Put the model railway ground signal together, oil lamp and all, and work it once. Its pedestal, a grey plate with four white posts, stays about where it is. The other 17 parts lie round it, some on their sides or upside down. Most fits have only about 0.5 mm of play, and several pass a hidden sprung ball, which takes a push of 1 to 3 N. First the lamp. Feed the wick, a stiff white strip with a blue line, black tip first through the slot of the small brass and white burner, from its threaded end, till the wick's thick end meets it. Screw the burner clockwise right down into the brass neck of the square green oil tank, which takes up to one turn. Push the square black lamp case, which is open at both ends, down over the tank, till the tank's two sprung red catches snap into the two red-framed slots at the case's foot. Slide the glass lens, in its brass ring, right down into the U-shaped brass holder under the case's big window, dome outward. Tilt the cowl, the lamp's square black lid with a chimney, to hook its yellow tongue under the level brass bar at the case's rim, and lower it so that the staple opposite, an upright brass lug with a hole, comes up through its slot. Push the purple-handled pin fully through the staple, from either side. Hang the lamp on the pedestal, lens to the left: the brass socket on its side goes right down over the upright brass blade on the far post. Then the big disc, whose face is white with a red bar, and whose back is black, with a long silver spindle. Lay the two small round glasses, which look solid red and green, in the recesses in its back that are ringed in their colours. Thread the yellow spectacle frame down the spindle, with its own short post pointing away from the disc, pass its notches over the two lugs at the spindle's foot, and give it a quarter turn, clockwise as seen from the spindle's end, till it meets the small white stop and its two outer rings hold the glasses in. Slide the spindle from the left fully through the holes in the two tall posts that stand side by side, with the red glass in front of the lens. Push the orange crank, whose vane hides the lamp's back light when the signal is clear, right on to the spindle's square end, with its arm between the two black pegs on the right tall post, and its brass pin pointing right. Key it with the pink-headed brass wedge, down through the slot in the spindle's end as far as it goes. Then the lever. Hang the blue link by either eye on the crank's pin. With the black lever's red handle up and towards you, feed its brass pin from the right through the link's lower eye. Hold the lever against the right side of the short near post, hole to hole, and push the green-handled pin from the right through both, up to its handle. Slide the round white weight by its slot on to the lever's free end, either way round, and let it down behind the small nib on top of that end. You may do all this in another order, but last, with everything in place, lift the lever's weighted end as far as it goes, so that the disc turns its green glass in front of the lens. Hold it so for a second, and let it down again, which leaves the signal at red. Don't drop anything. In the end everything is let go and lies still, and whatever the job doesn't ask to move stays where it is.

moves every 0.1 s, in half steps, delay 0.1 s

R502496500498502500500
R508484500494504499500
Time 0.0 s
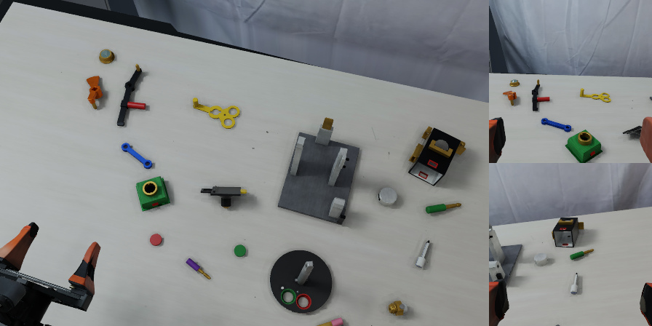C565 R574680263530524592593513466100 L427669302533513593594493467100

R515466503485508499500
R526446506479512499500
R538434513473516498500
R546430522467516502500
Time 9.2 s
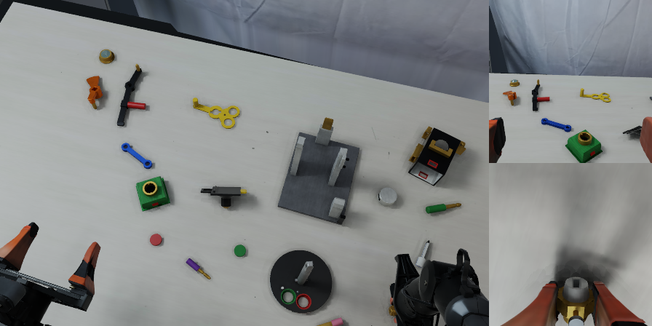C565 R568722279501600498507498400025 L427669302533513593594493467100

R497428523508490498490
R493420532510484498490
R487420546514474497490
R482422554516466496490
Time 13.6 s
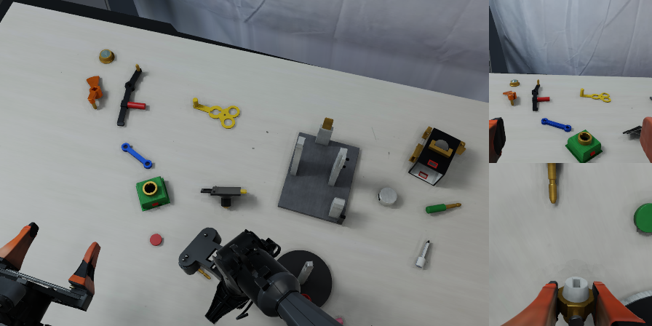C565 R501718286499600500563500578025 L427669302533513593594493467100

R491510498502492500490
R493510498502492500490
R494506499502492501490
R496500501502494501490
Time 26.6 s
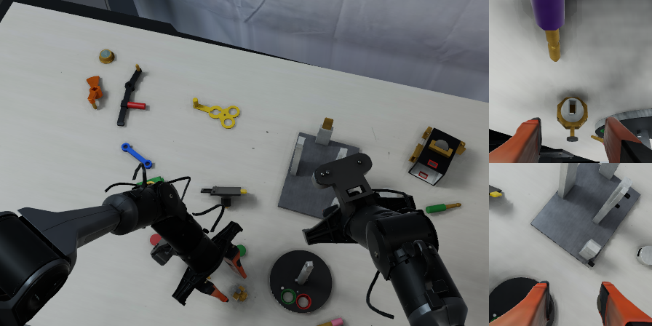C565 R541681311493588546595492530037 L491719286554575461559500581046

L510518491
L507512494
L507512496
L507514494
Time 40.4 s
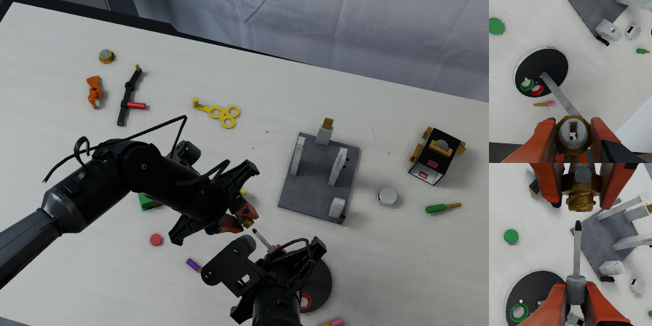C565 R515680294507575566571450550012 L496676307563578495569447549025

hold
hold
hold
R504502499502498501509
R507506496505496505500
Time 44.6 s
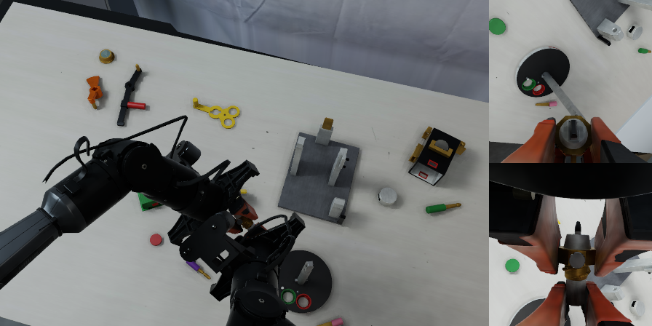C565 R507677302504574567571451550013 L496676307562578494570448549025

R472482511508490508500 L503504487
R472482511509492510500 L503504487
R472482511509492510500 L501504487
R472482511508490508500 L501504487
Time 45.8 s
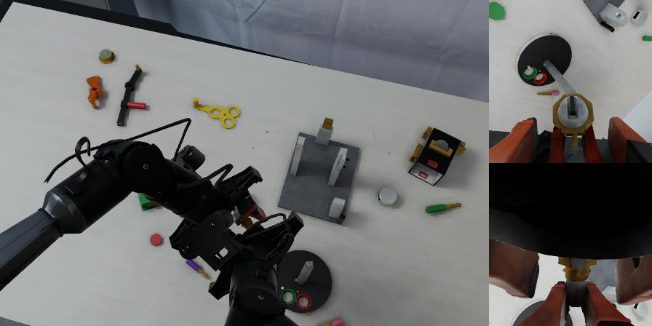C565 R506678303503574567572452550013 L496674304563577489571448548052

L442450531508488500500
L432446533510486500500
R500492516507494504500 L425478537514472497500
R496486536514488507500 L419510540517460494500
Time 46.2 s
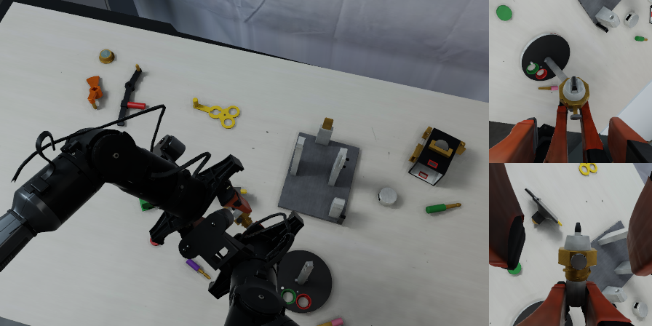C565 R507677304502574568572452550013 L487667305565576494567446551052

R490478554523478511500 L441522537516466496500
R486470563530470513500 L466512537514476499500
R486466559532464513500 L481500533512486499500
R484464553532462513500 L485496530510490500500
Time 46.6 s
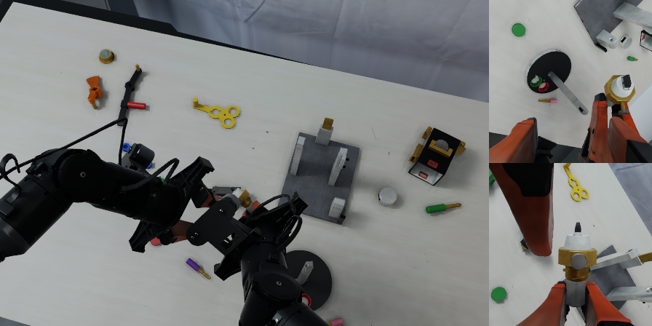C565 R506674315487563577569450553013 L483670305566575502562444555052

R481468542530458511500 L484498529508490500500
R481474531527456510500 L484500527508490500500
R481486515523454509500 L487500522506492501500
R480498501518454508500 L491500514504496501500
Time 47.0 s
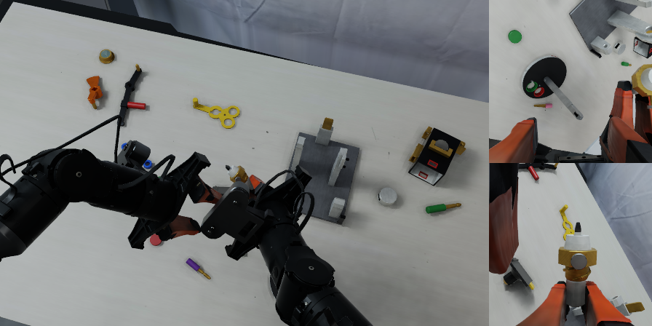C565 R504671322467551579559445560013 L482669308567574507559442556052

R482516484510452508500 L496502507
R483530471506452507500 L497502503
R485544454502452508500
R486552444495452512500
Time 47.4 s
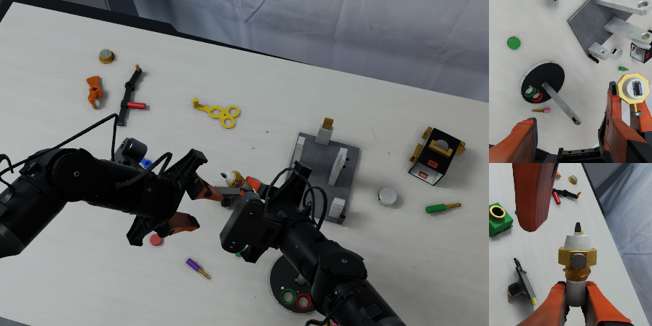C565 R503675320449548572546445569013 L481669309566575507560442555052

R487560431488454511500
R489564422484454510500
R489548437486466510500
R490540434484470512500
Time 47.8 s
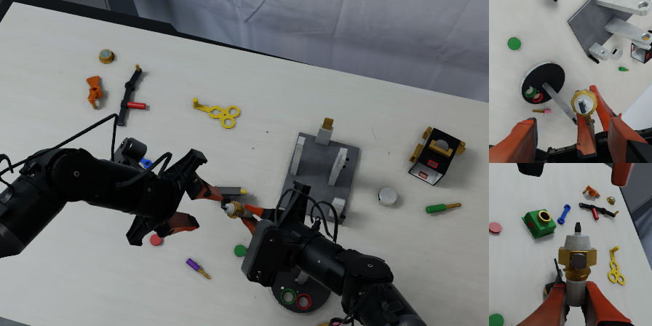C565 R503683310432548556531450581013 L481669309566575507560442555052

R492536434483474514500
R494534434483474514500
R494526450488482509500
R493518454490484509500
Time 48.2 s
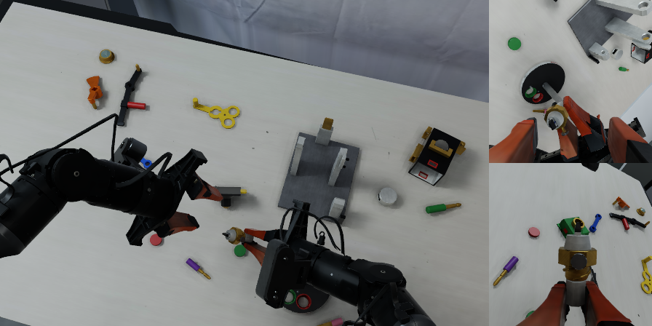C565 R502688302424548544525458587013 L481669309566575507560442555052

R494516456490486509500
R495514456488486509500
R494514460490486509500
R495512464490488509500
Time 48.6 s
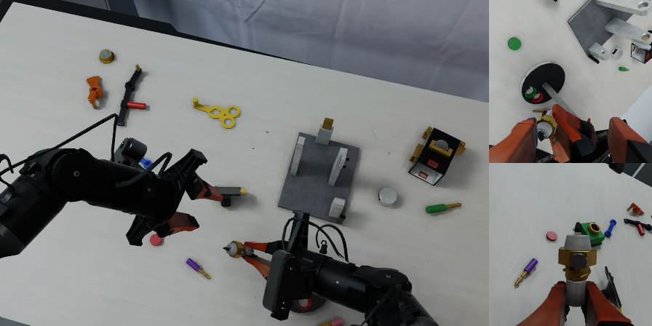C565 R502689298420546538521462590013 L481669309566575507560442555052

R496512466490490509500
R496512466489490507500
R496512466491490506500
R494512468491490506500
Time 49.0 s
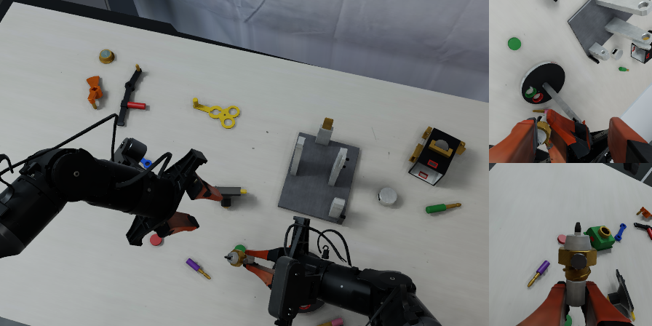C565 R502690295418546534518464591013 L481669309566575507560442555052

R494510475491492506500
R495508479493494506500
R494506483495496503500
R494506485495496503500
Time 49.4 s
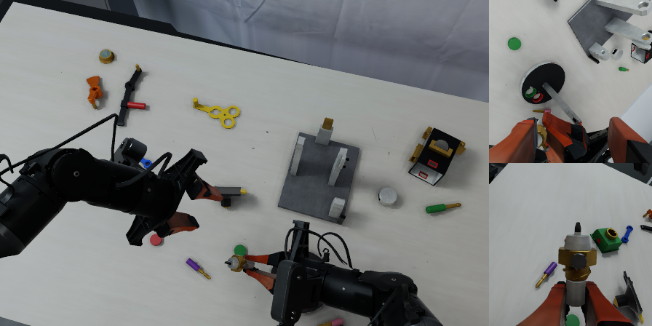C565 R502690294417545532517466592013 L481669309566575507560442555052

R494506485495496503500
R494506485495496503500
R495504487
R498502490
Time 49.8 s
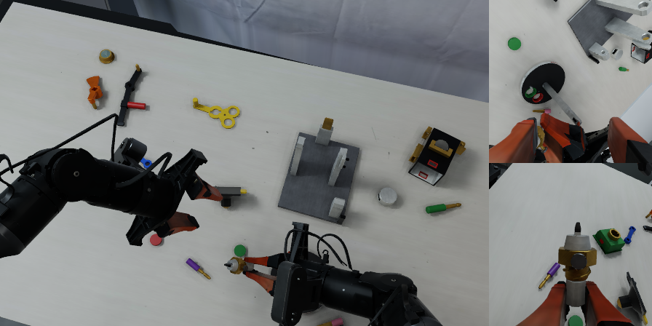C565 R502691292416545531516467593013 L481669309566575507560442555052

R499502494
hold
hold
hold
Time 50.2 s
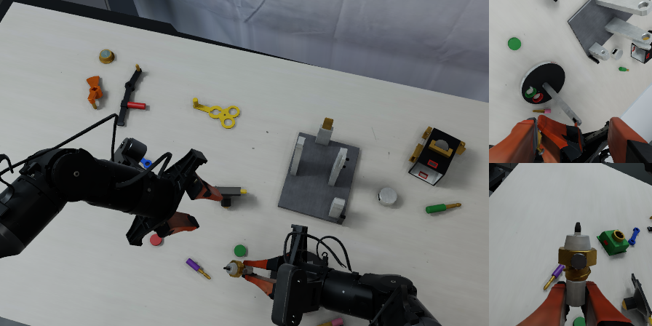C565 R502691292416545530516468593013 L481670308566575508560442555052

L506504474504504499500
L512510446510506498500
L514516429514510497500
L514516429513508495500
L511514442511506495500
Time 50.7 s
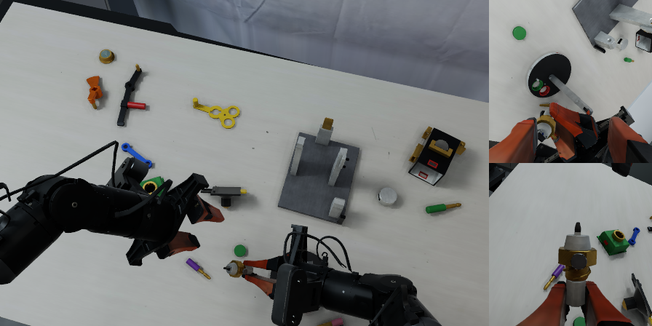C565 R502691292416545530516468593013 L482672297568573508562438548052

L507508461509504496500
L510512475507502496500
L514514480505502497500
L514516482505502497500
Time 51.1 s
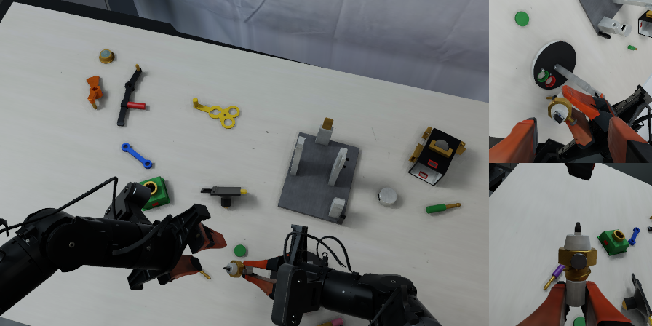C565 R502691292416545530516468593013 L483674293569572510562435544052

L513514485
L513510487503502497500
L514508488
L512508489503500495500
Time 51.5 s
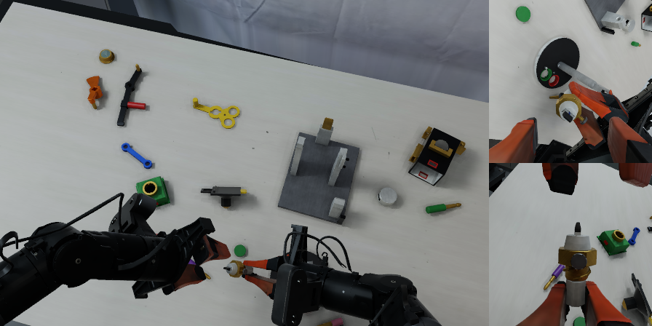C565 R502691292416545530516468593013 L485677291569572510563434542052

L512508489
L510506491503500495500
L509500494
L507496496
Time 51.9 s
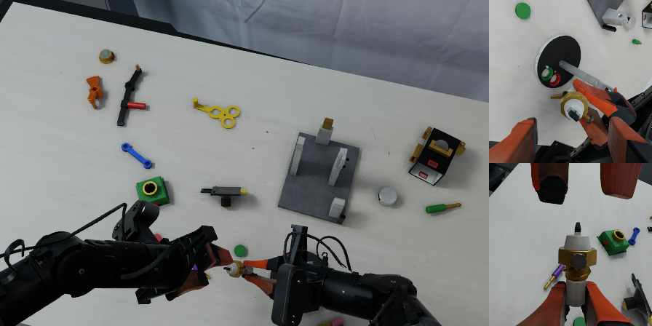C565 R502691292416545530516468593013 L485679289570571511562433540052

L508496498
L508496498
L506496499
L504498499
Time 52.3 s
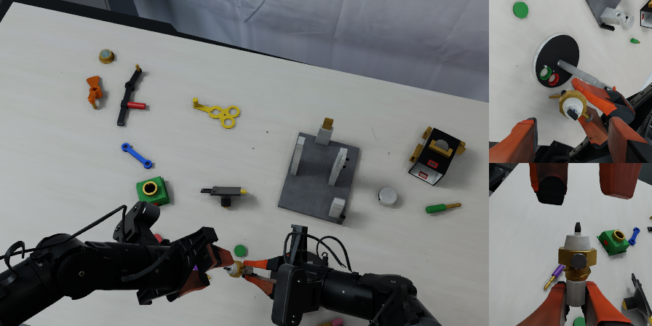C565 R502691292416545530516468593013 L486679289570570511561432540052

hold
hold
hold
hold
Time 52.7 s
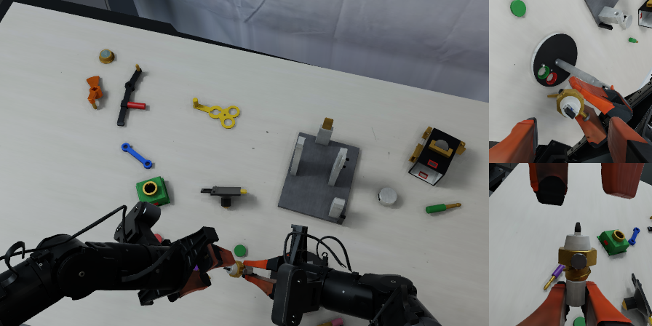C565 R502691292416545530516468593013 L486678289571570511561432540052

L509514504496500501500
L516524506494498499500
L516526506494498499500
L516528506
L515526504
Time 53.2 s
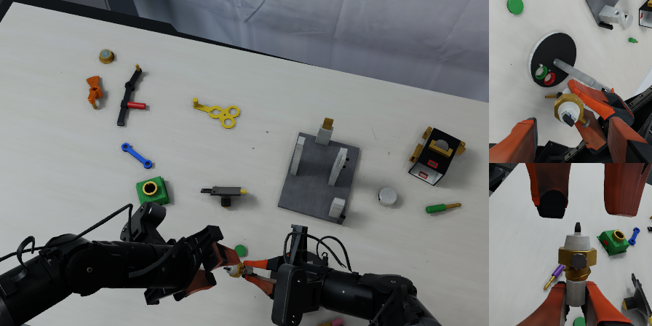C565 R502691292416545530516468593013 L489681290572569510560432542052

L515524504
L513522503
L513522503
L513522503
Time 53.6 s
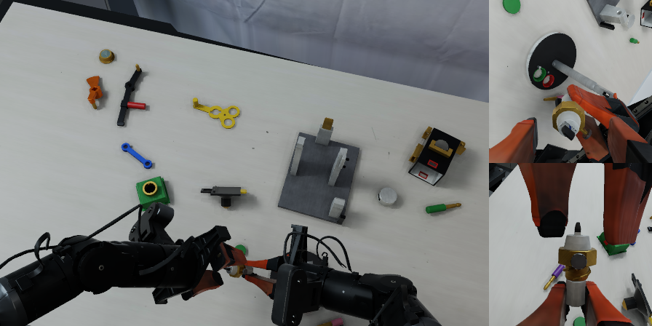C565 R502691292416545530516468593013 L491683290572569510559432542052

L511520502
L507516502
L504516501
L502514501
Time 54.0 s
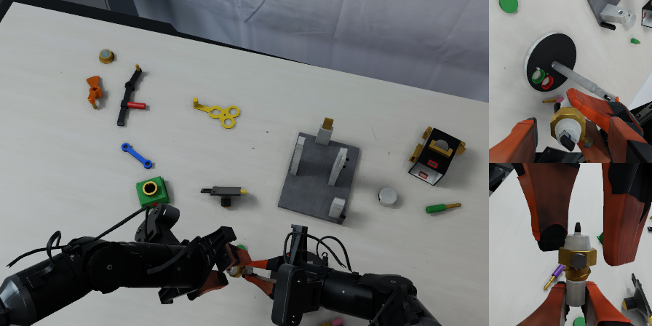C565 R502691292416545530516468593013 L492685291572569510559432542052

L502512500
L500510500
L500510500
L500510500
L500510500
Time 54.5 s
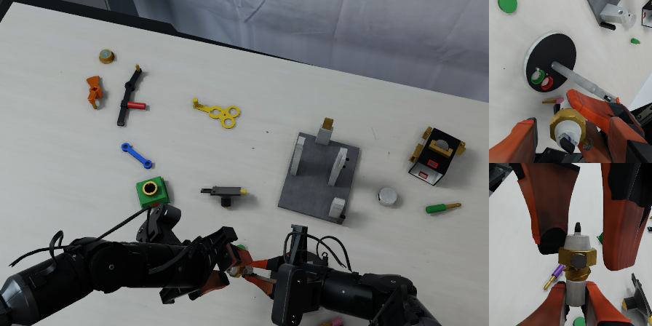C565 R502691292416545530516468593013 L493685291572569510560432543052

L500508500
L500504500
hold
L500500500500500500460
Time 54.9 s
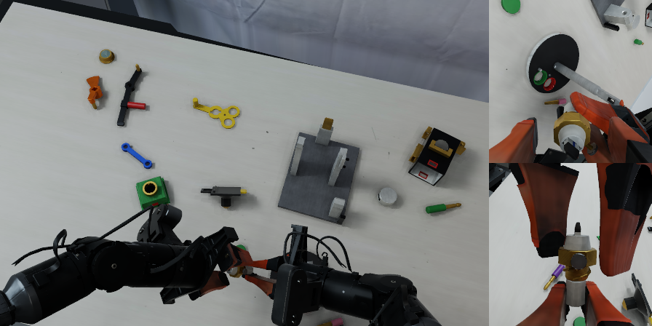C565 R502691292416545530516468593013 L493686291571570510560433543052

L500500500500500500460
L500500500500500500463
L500500500500500500476
L500500500500500500476
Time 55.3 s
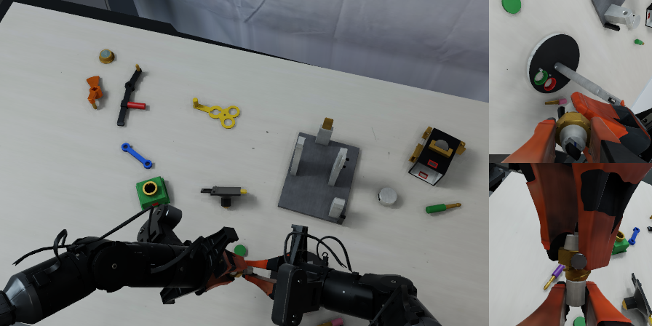C565 R502691292416545530516468593013 L493686291571570510560433543025

L500500500500500500476
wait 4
R498500500500500502514
R498500500500502502512
R499500502500502502506
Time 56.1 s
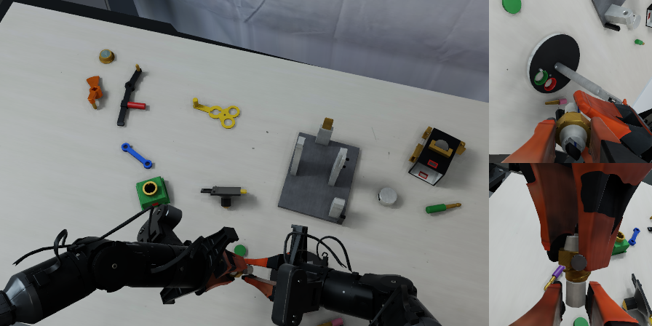C565 R502691292416544530516468593025 L493686291571570510560433543025

hold
R509498496
R518492491
R532484488 L497504521494496508490
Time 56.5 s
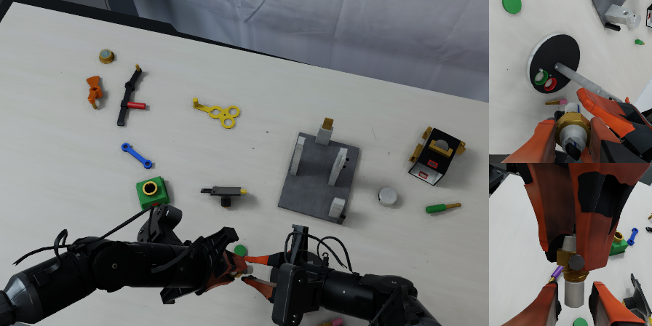C565 R503691292416544531518469593025 L493686291571570510560433543025

R541474484 L494508543489494515490
R544470502502506500500 L485514563485490522490
R544472520504514501500 L475518574484486527490
R535476525504514501500 L474516562485488522490
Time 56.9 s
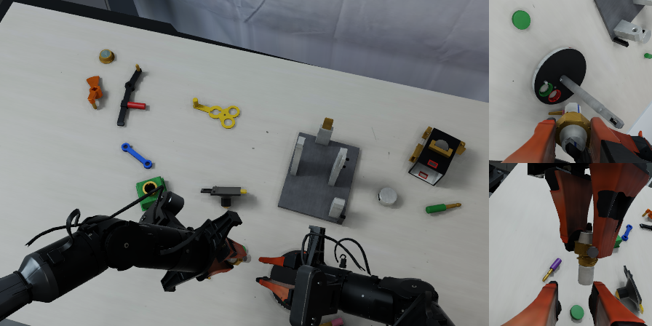C565 R510687292417543534521468592025 L490689300561579508565444552025

R534476539506520501500 L467518559485486522490
R536472553509526502500 L459520561485486524490
R532472556511526502500 L462516555487486522490
R541472566511530502500 L454516556487484524490
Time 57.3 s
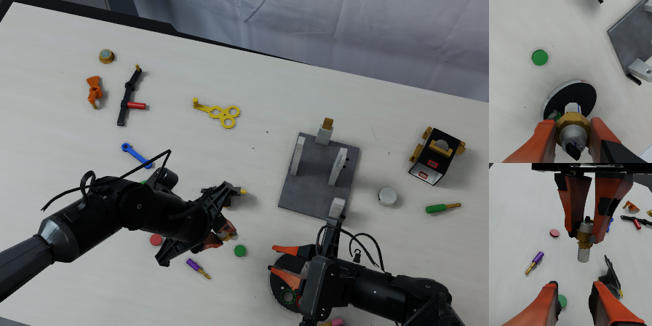C565 R514685298420541544532467589025 L485692309551586506566457561025

R547470573513534501500 L446518558488482526490
R546472569510532500500 L449516552489484523490
R550476570510536500500 L444516551489482523490
R554478571508538500500 L439516554487480524490
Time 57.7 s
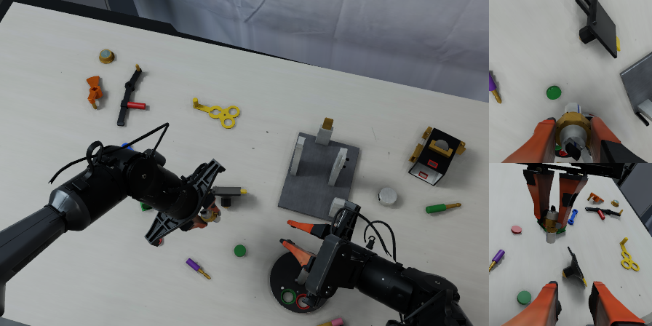C565 R519682307427539557545464582025 L478694316540591504565468569025

R552480563506534501500 L442514549489482521490
R556482562504534501500 L438516548489480523490
R561484564504536501500 L431516548490480525490
R557488556502534500500 L436514540491480523490
